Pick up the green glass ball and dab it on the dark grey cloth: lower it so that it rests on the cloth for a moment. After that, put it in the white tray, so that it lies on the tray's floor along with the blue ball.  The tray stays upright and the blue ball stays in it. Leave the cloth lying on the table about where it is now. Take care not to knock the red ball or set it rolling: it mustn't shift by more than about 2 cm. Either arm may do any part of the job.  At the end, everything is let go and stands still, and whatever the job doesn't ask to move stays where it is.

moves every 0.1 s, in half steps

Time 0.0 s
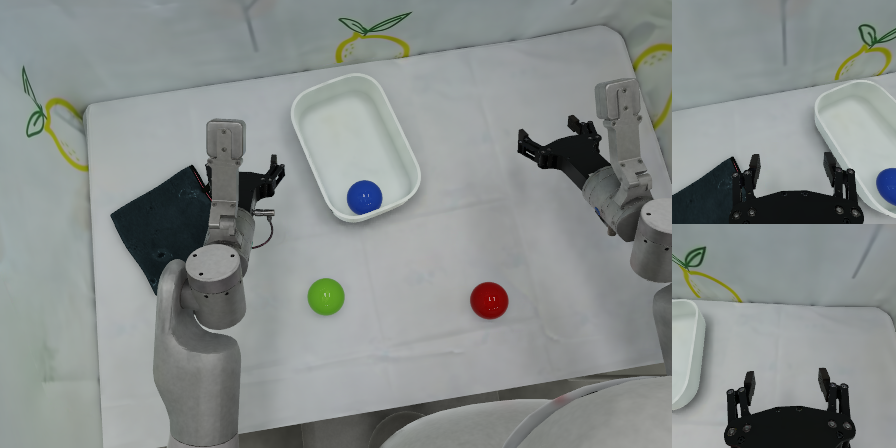C575 R575703338478558578596500527071e616694217 L465704327501559581600501498070e456694200

L511512481503498501500
L523526463504494499500
L546548438506490498500
L558554425511488498500
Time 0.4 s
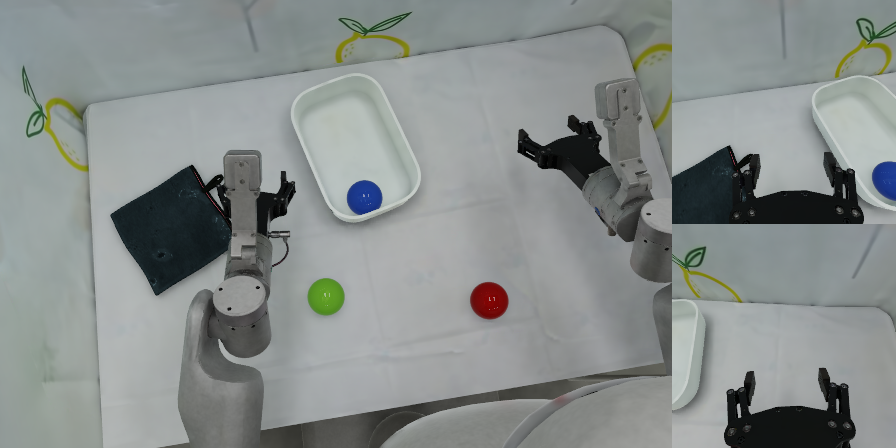C575 R575703338478558578596500527071e616694217 L470709319495554584600502505070e461693188

L573562408511488498500e541466381
L579562402509486499500
L577552389503490498500
L569538380502492496500
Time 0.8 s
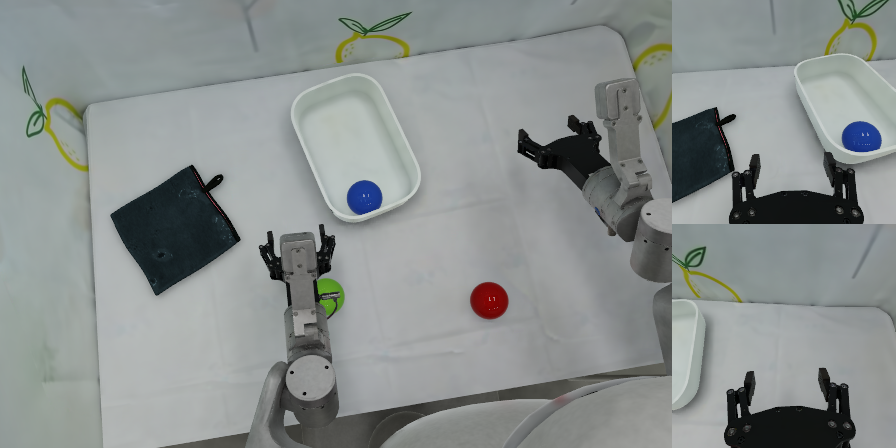C575 R575703338478558578596500527071e616694217 L483718300487546588599501514070e468684167

L553522381498496497500
L544516382493500497500
L531510402493502497500
L530514415492504498500
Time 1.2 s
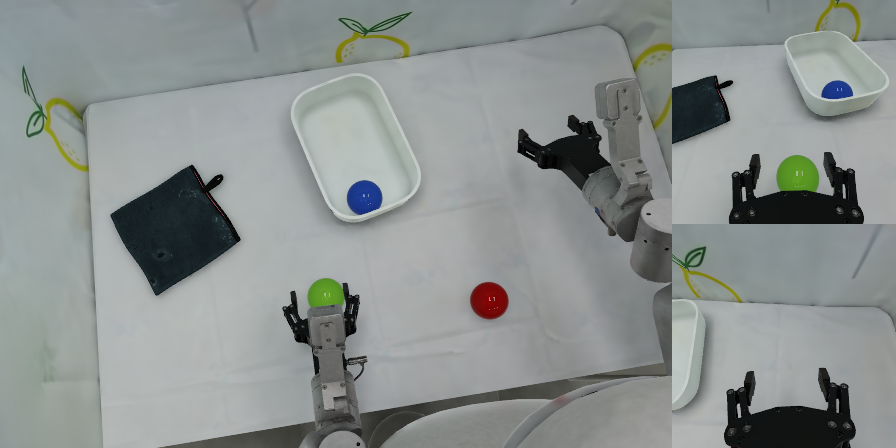C575 R575703338478558578596500527071e616694217 L491721278487549586599500515070e467669152

L521510438494504499500
L521512452494504499500
L511506476
L504504492
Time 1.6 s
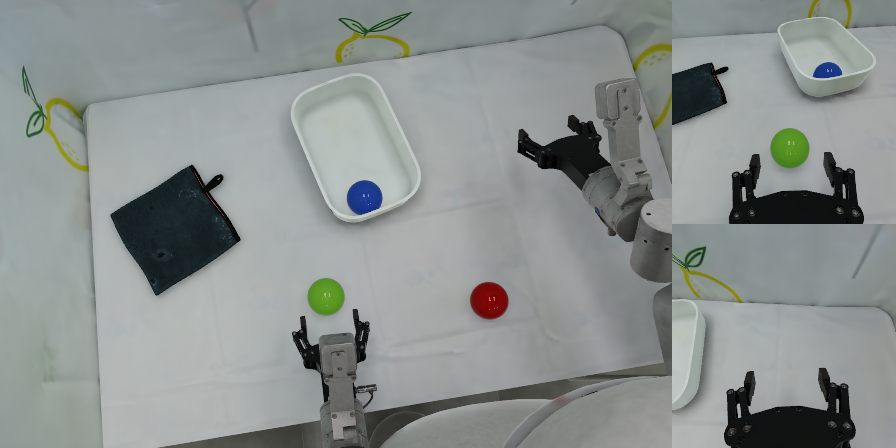C575 R575703338478558578596500527071e616694217 L494722271489551585599500513070e465664149

hold
hold
L499516513
L496534527
L494542538
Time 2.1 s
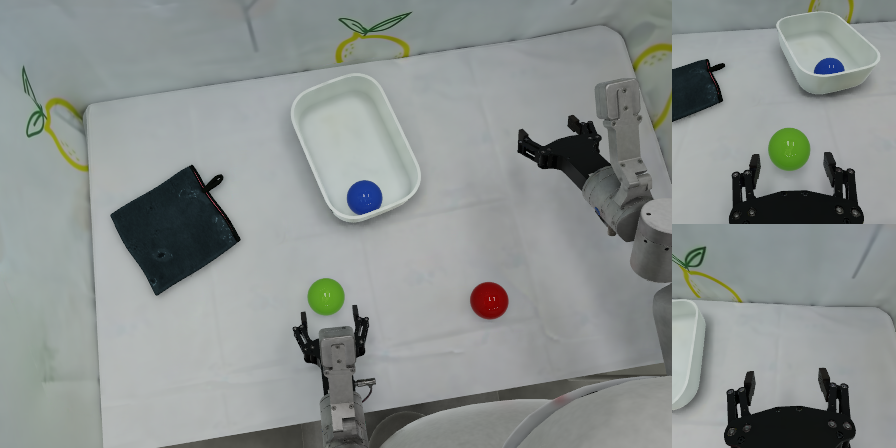C575 R575703338478558578596500527071e616694217 L494727274489551585599500512070e466667151

L492546542
L493540536
L493534533
L497522524
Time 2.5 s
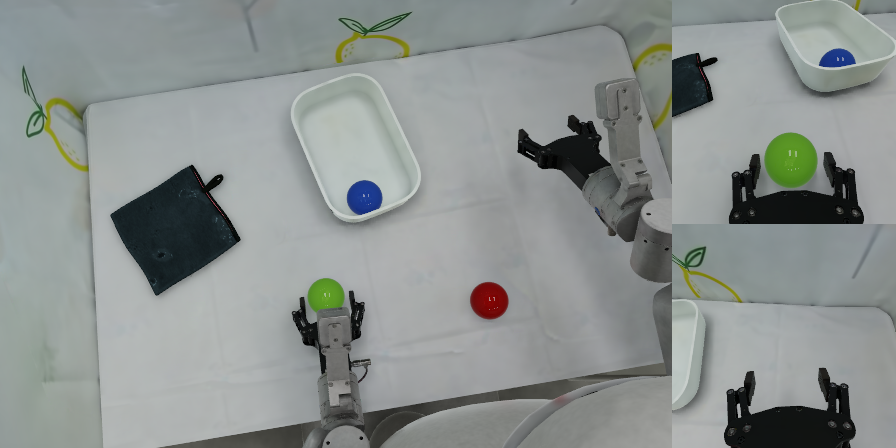C575 R575703338478558578596500527071e616694217 L493735280489551585599501512070e468674156

L497512517
L498506508
L499502506
L499500503502500499460
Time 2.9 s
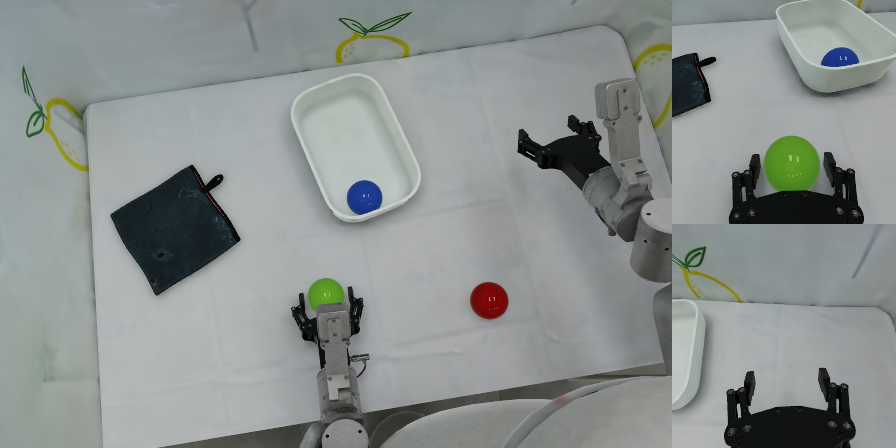C575 R575703338478558578596500527071e616694217 L493736282489551585599501512065e469676157

L499500503501500497460
L499502503499500498460
L500500500500500500460
L500500500500500500460
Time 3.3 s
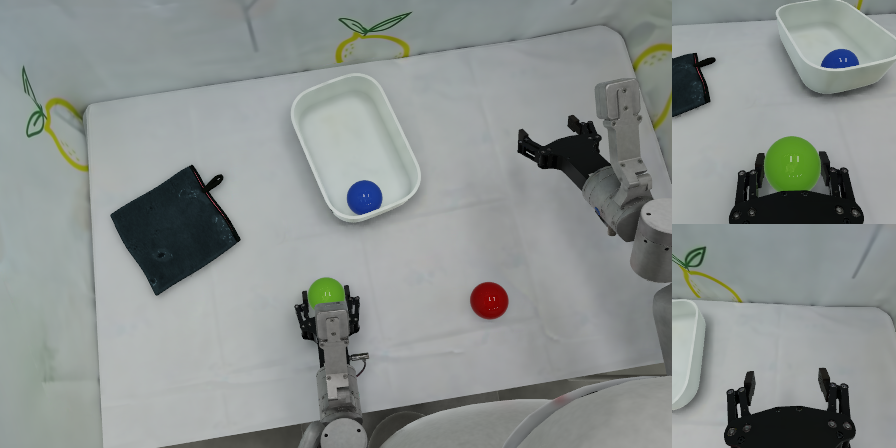C575 R575703338478558578596500527071e616694217 L493736282489551585599500512059e469676157

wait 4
L493480504
L486458507
L459444525500498500490
L436446538497498499490
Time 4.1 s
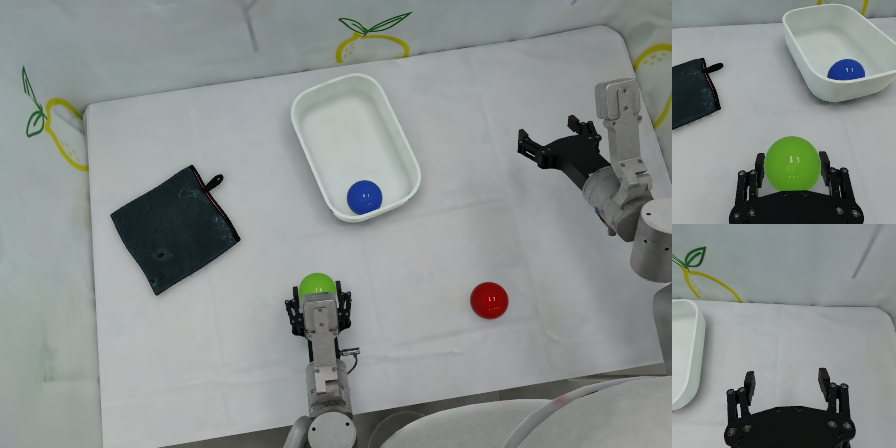C575 R575703338478558578596500527071e616694217 L487730284489554583599500513059e467676157

L411456554497496499490
L397470561498496501490
L387478565497494502490
L386480564497492502490
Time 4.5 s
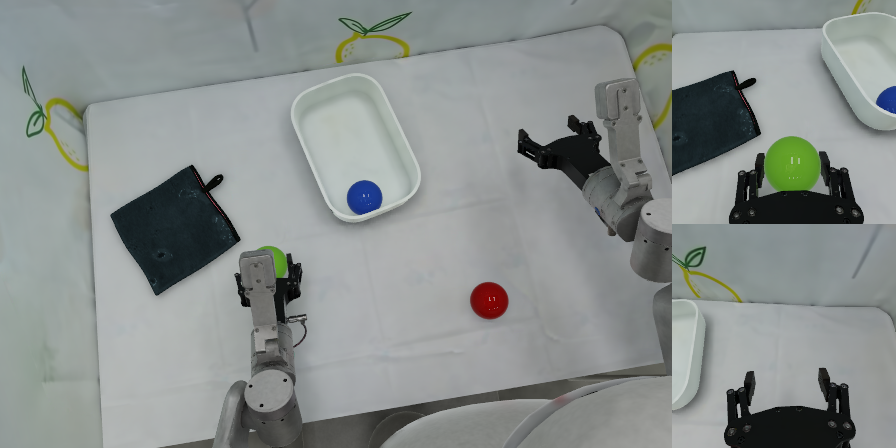C575 R575703338478558578596500527071e616694217 L467727294488559580599499516059e462680164

L387476561496492501490
L387476558493492500490
L393472556494490502490
L402472551496490501490
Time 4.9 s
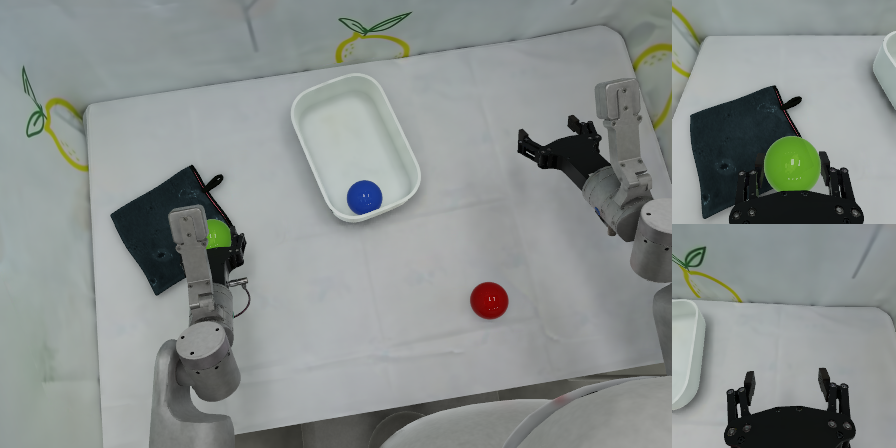C575 R575703338478558578596500527071e616694217 L446725304484565574598500522059e457687176

L419480544494490499490
L429484538496490501490
L448490530497492499490
L458496523497494499490
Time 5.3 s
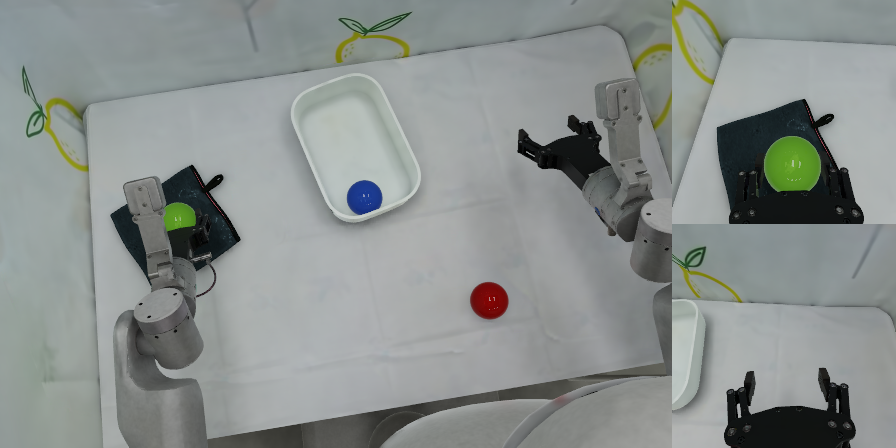C575 R575703338478558578596500527071e616694217 L434724310480569569596500527059e454690186

L477496516e481496518
L489492509e483494504
L498492504
L499494503
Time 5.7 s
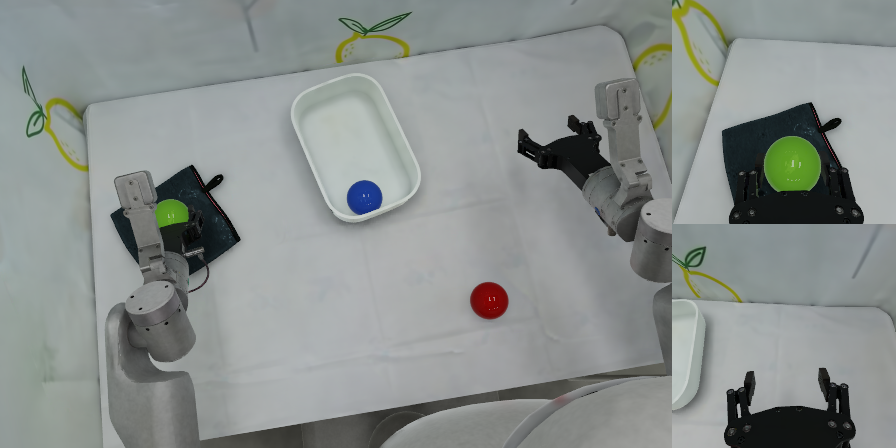C575 R575703338478558578596500527071e616694217 L432724311480570569596500528059e452690188

L499494503
L499494503
L499496503
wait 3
L500516500
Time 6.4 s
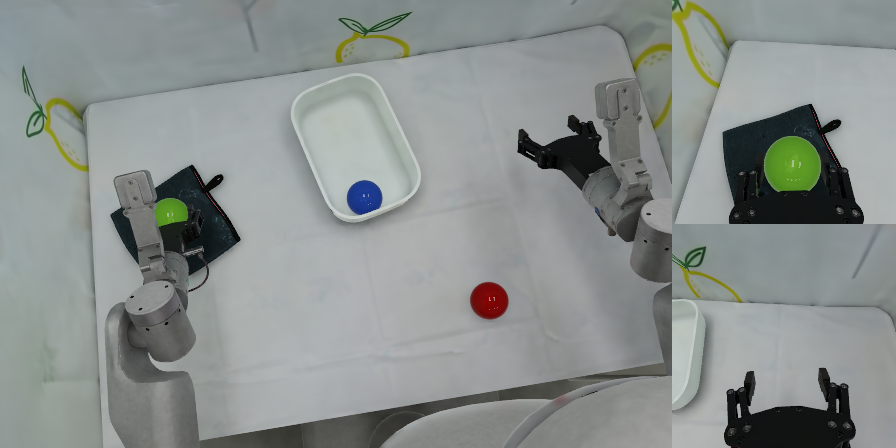C575 R575703338478558578596500527071e616694217 L432724312480569570596500528059e451689188

L500532500
L501548497
L501548497
L502542496
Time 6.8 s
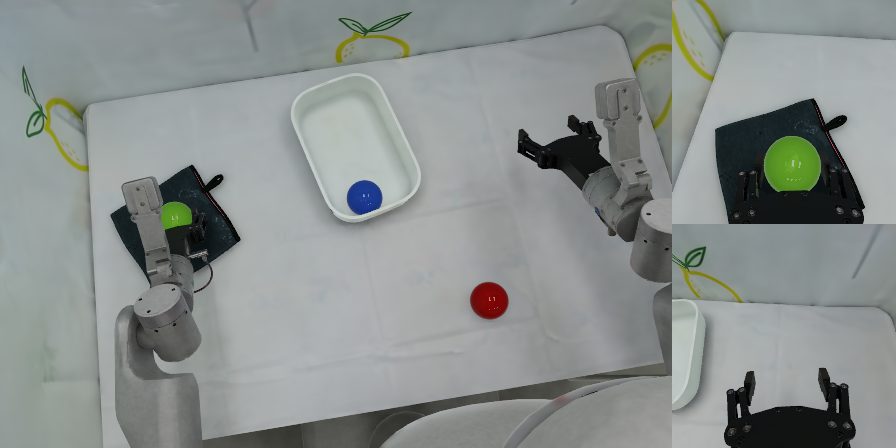C575 R575703338478558578596500527071e616694217 L432731312479569570596500528059e451689187

L502534496
L501524497
L501518497
L501512497
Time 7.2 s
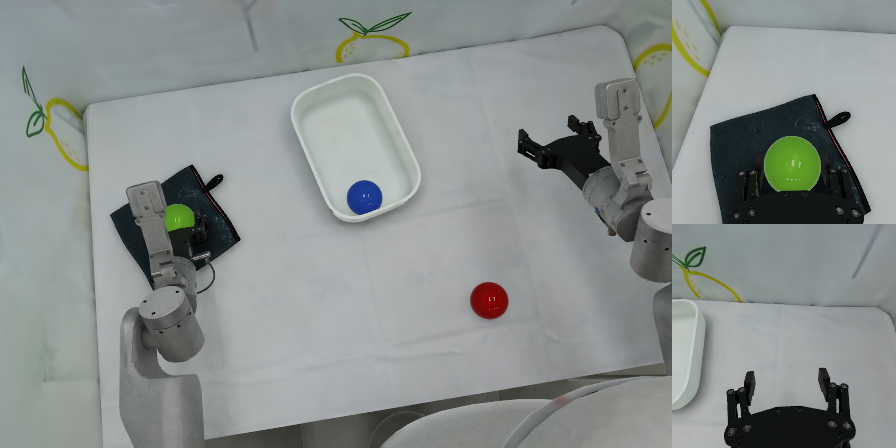C575 R575703338478558578596500527071e616694217 L432734312479568570596500528059e451689187

L501510494
L501510494
L501510494
L501510494
L501510494
L501510494
L501508494
L501508494
L499508496
L501506497
L501506497
L499506496
L499506496
L501506497
L501506497
L499506496
L499506496
L508484502497502499490
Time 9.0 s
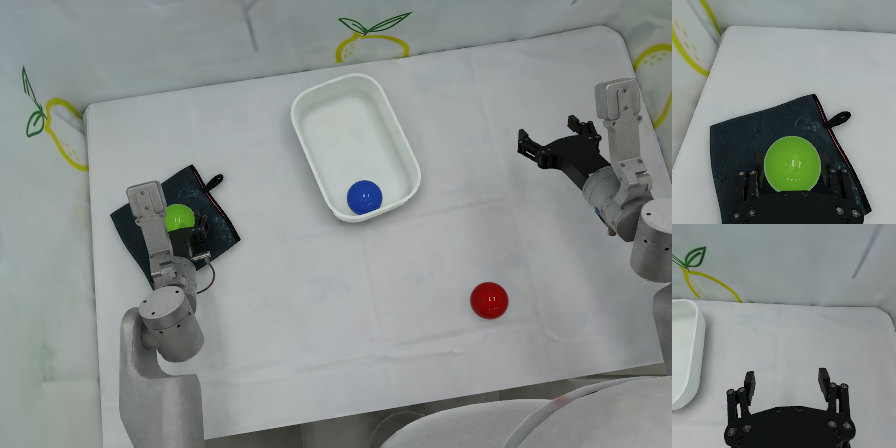C575 R575703338478558578596500527071e616694217 L432735312480569570596500528059e451689188

L518462505497506499490
L544438526500510500490
L558418548503510501490
L583420567504512499490
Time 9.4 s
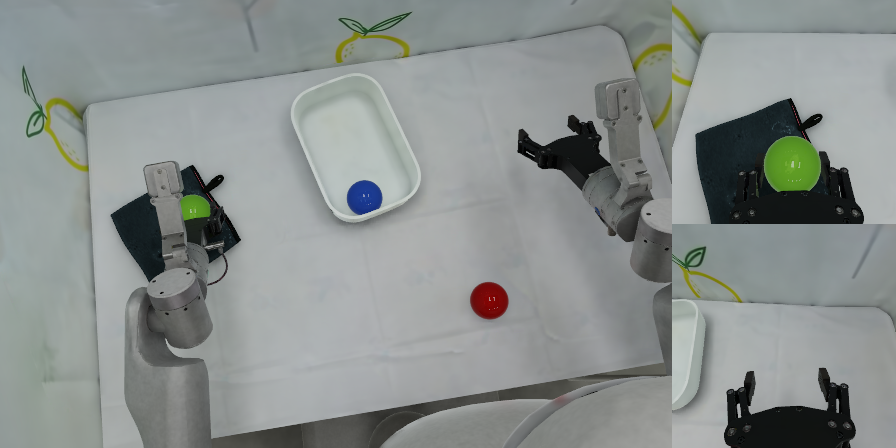C575 R575703338478558578596500527071e616694217 L442727315484573567598501522059e452691194

L598430574504512499490e518522584
L608440579504512499490e525520592
L608446579504512499490
L611454577503510498490
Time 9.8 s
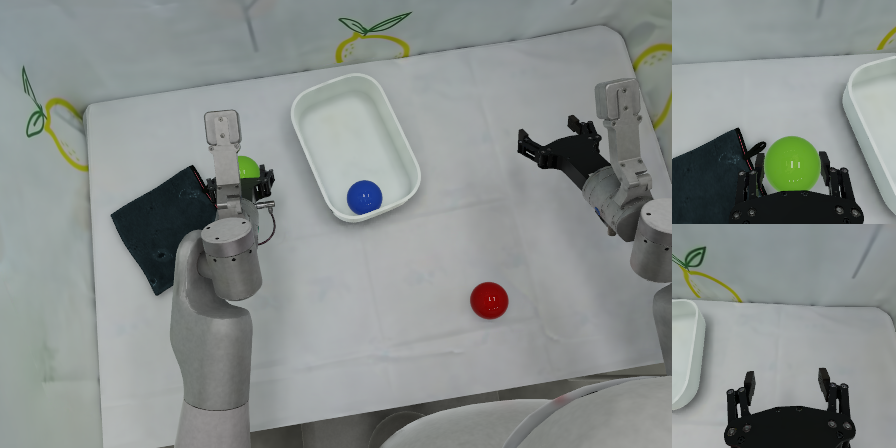C575 R575703338478558578596500527071e616694217 L463719329490574567599501514059e459695211

L609456577503508498490
L610462578501506497490e541494598
L609466577502506499490
L602474574502504499490
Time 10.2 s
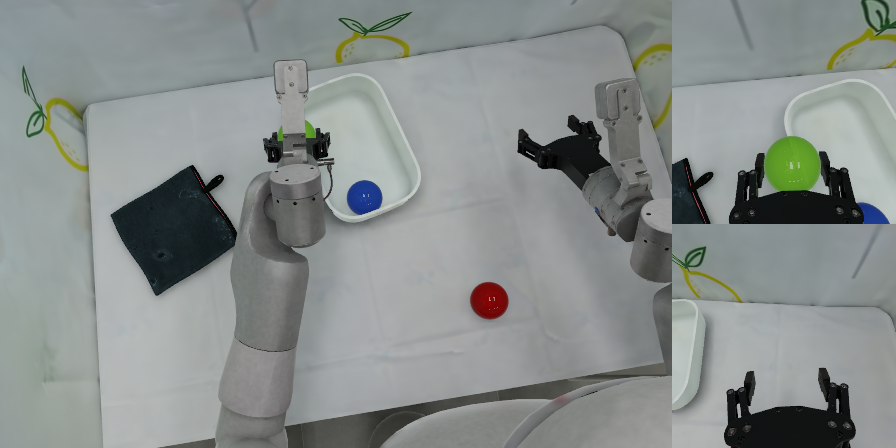C575 R575703338478558578596500527071e616694217 L484716342493575565600501509059e469695229

L596486568501502497490
L578498556e518478563
L563508547502502499490e496478551
L537514533
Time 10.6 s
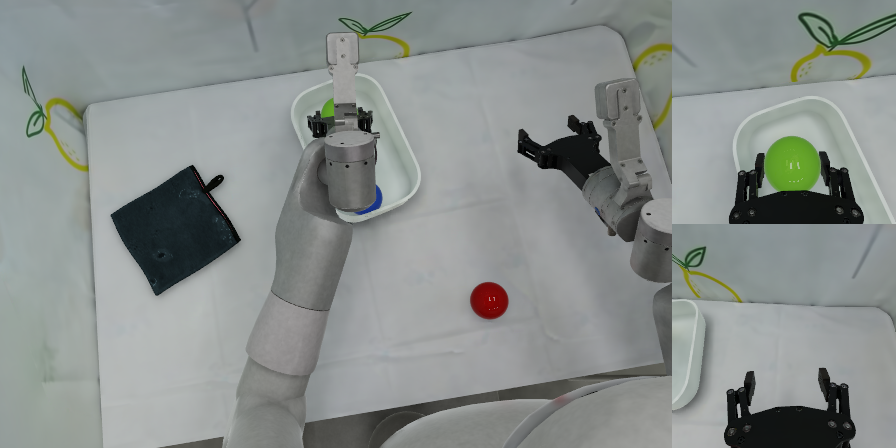C575 R575703338478558578596500527071e616694217 L499719352495577564600500508059e474692240

L525512527
L514502514
L504488509e489492512
L501482509e488494511
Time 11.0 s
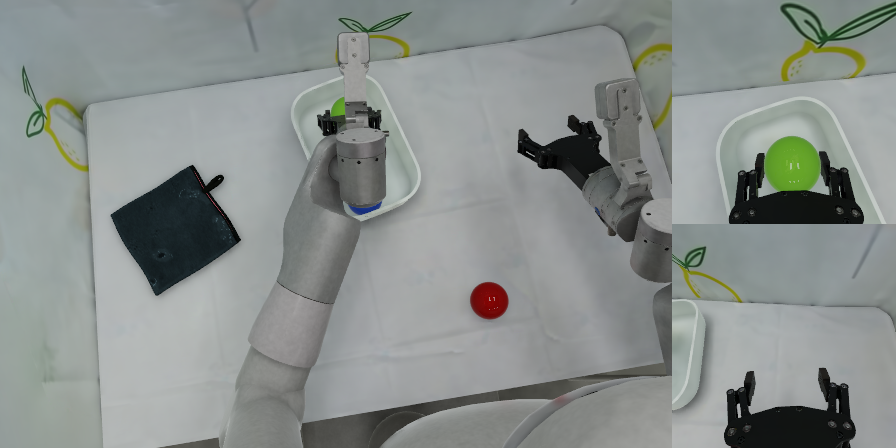C575 R575703338478558578596500527071e616694217 L502722353495577564600500507059e474691242

L497482509
L498484508
L498486508
L500488507
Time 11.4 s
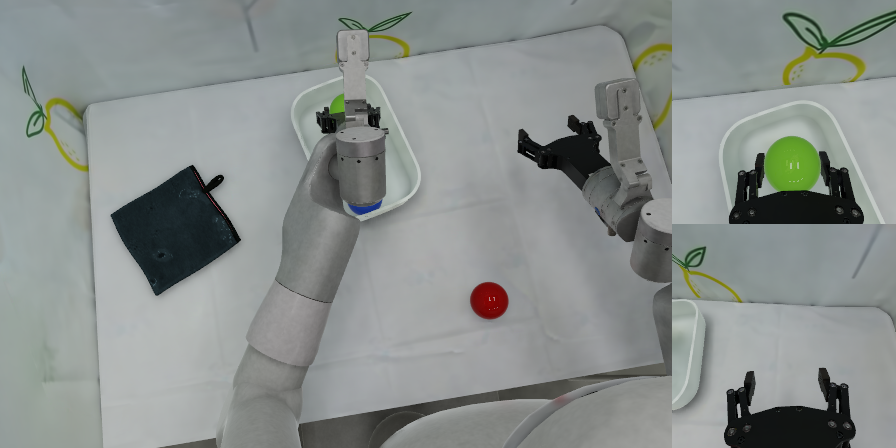C575 R575703338478558578596500527071e616694217 L502721354495576565600500507059e473690242

L499492503
L498496501
hold
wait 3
L500522500
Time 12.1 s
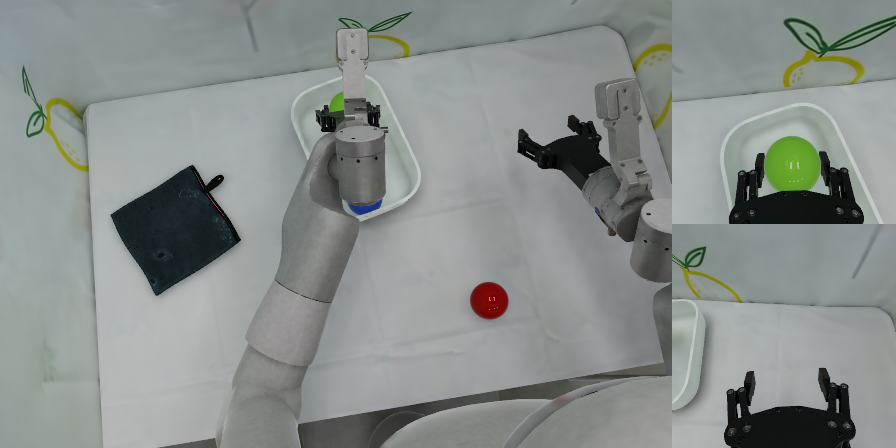C575 R575703338478558578596500527071e616694217 L502720355495576565600500508059e473690242

L500544500
L501560497
L501562494e475494502
L501554494e474494505
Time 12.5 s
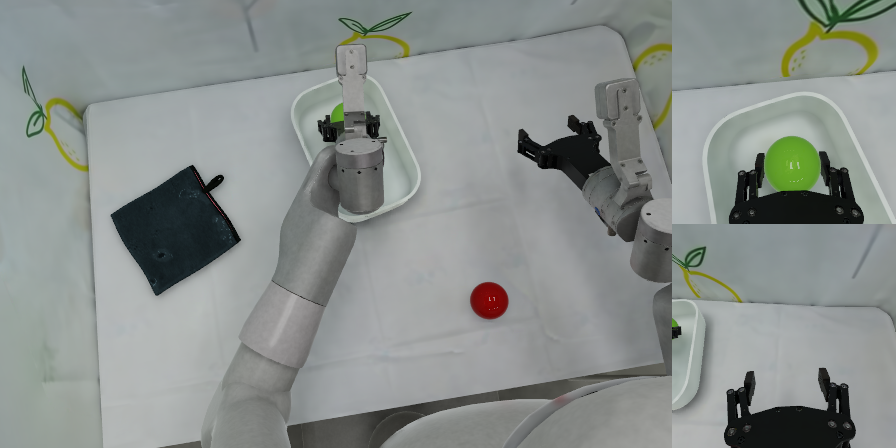C575 R575703338478558578596500527071e616694217 L502731354495576565600499508059e470690242

L497542499
L500526500
L499516498
L500508500
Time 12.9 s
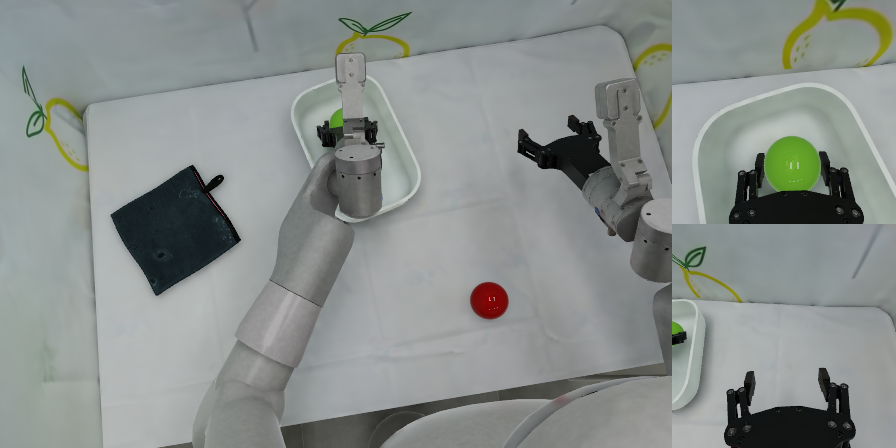C575 R575703338478558578596500527071e616694217 L502736355495576565600500508059e468690242

L502506499
hold
hold
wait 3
L502502499498500501514
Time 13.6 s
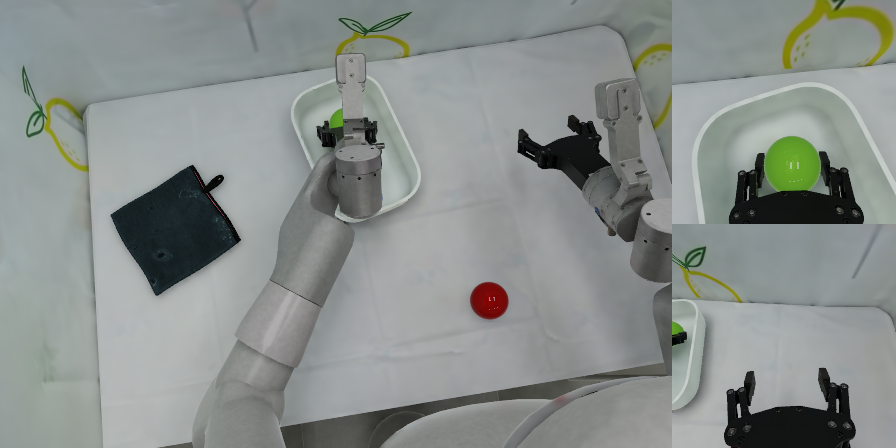C575 R575703338478558578596500527071e616694217 L502736355495576565600500508060e468690242

L502502499498500501512
L501502497500500500510
hold
hold
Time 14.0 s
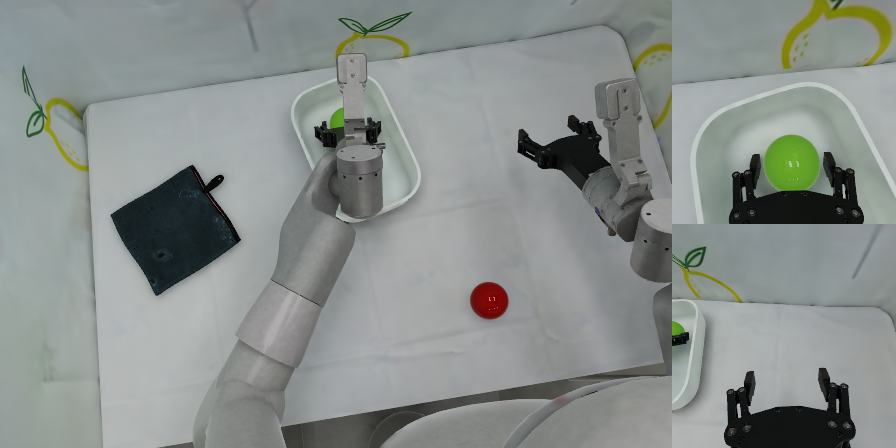C575 R575703338478558578596500527071e616694217 L502736355495576565600500508070e468690242

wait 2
L499476496
L500452493
L501426483
L504414471
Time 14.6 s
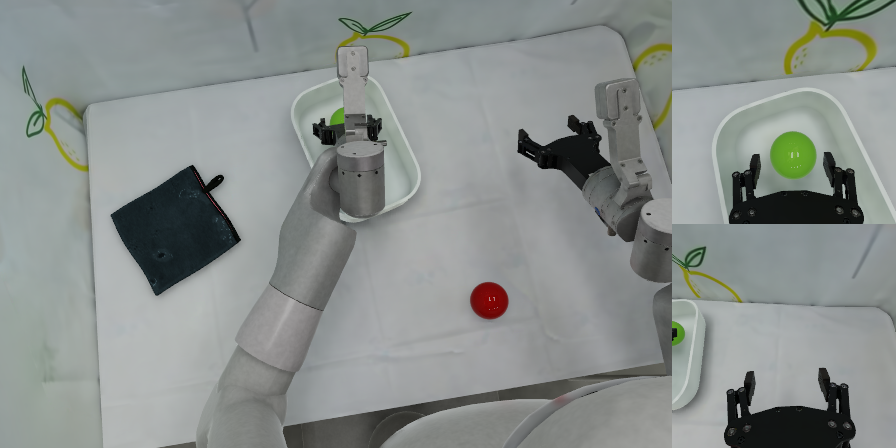C575 R575703338478558578596500527071e616694217 L502725351494576565600501508070e469691241

L507418464
L507430460e499504488
L506450462e490502492
L501462468
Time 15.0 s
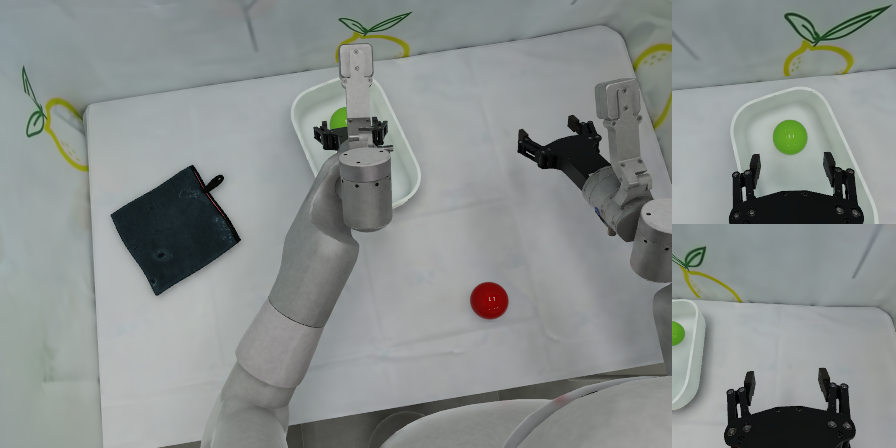C575 R575703338478558578596500527071e616694217 L503712344494576565600501508070e469692238

L502482482
L502494496
hold
hold
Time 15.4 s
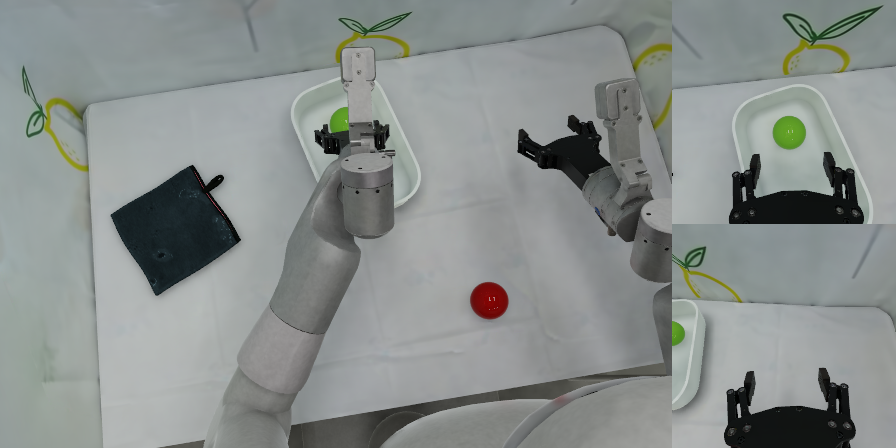C575 R575703338478558578596500527071e616694217 L503711342495576565600500508070e470692237

hold
hold
hold
hold
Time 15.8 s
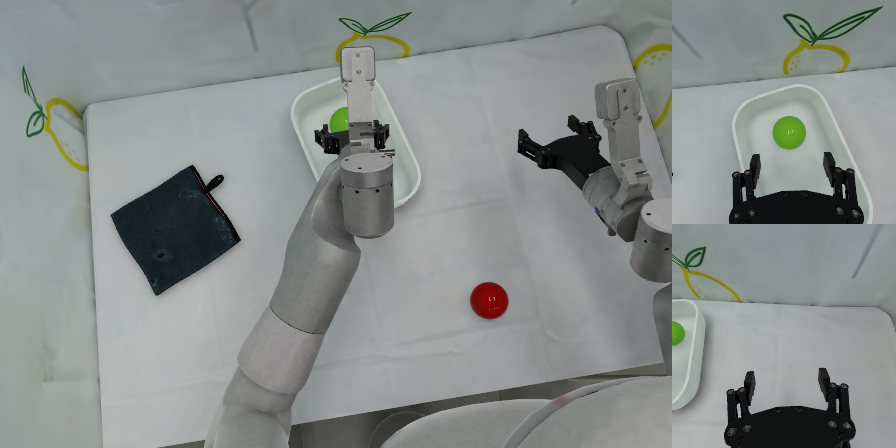C575 R575703338478558578596500527071e616694217 L503711342495576565600500508070e470692237

hold
hold
hold
hold
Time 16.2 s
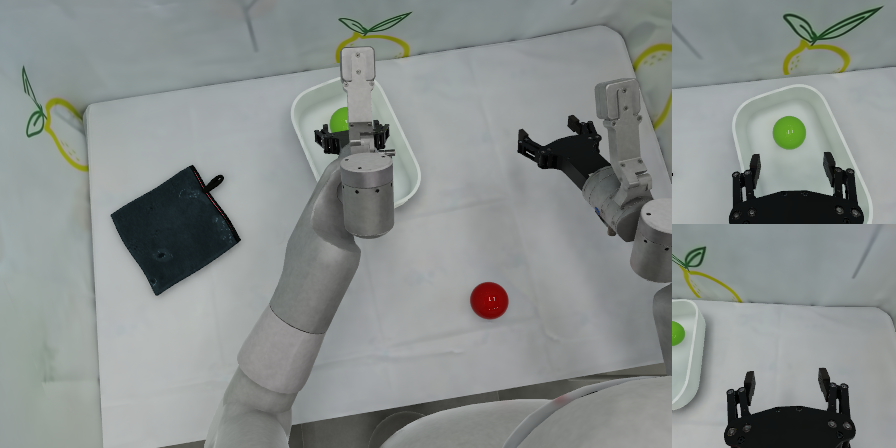C575 R575703338478558578596500527071e616694217 L503711342495576565600500508070e470692237

hold
hold
hold
hold
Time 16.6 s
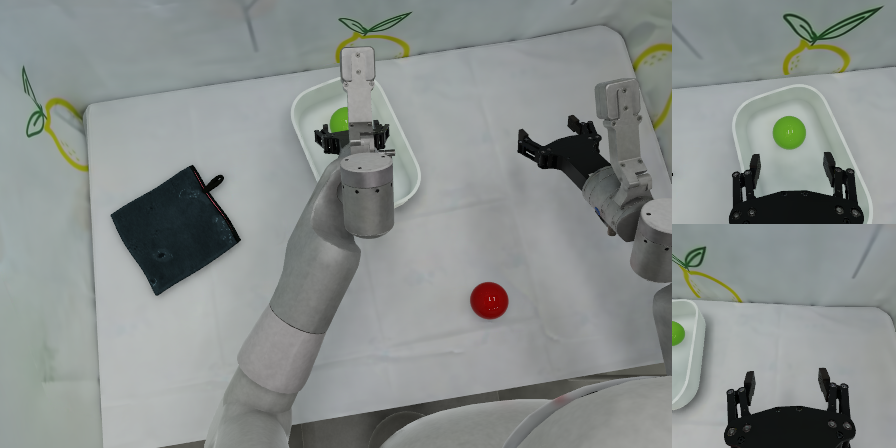C575 R575703338478558578596500527071e616694217 L503711342495576565600500508070e470692237

done
